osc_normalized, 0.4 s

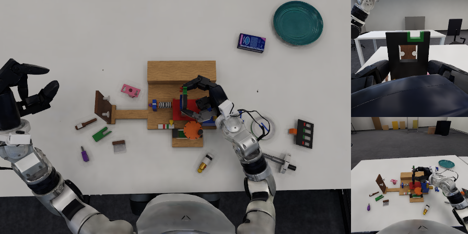R 346 2 173, -1 100 3, 100 1 -2, 53, tips -21 49 120, -23 117 120, -53 46 56. L 318 262 388, 59 -79 -15, 47 19 86, 23, tips 7 68 123, 12 106 121, 51 52 62. Camera 147 23 832, 22 1 -98, 3 -100 0

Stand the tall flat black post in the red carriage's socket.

[0.003, -0.001, -0.050, 0.000, 0.000, 0.000, 0.20, 0.000, 0.000, 0.000, 0.000, 0.000, 0.000, 0.000, 0.000, 0.000, 0.000, 0.000, 0.000, 0.000, 0.000, 0.000, 0.41, 0.000, 0.000, 0.000, 0.000, 0.000, 0.000, 0.000, 0.000, 0.000]
